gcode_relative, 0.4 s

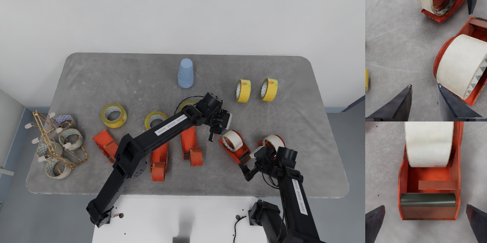R 223 -287 51, 47 38 -79, 60 -80 -2, 86. L 357 -195 113, 8 -73 -68, -88 27 -39, 26. Camera 0 1 907, 42 -1 -91, 1 -100 1

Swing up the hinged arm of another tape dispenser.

T1 G91 G1 X6.9 Y4.5 Z-15.7 A-0.1 B0.0 C-0.1 S84.4
T2 G91 G1 X0.0 Y0.0 Z0.0 A0.0 B0.0 C0.0 S26.5
